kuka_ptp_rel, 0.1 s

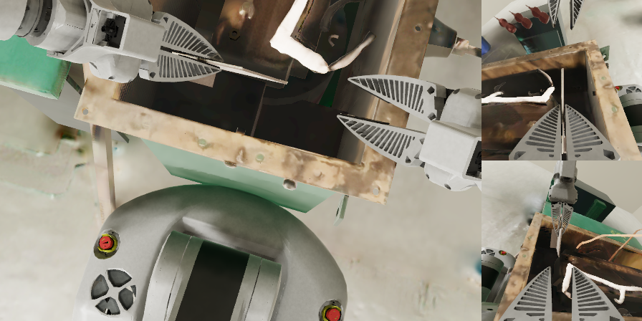R joints -2 -69 -49 -103 37 -18 71, 561 -103 423, 23 75 -62, 92 4 39, 35. L joints -42 65 110 -103 -52 17 -51, 574 85 351, 22 -66 -72, -97 -5 -26, 5. Camera 349 -29 1119, 15 5 -99, 31 -95 0

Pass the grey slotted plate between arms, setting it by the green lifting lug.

R: GRIP(35.6)
L: GRIP(0.0)
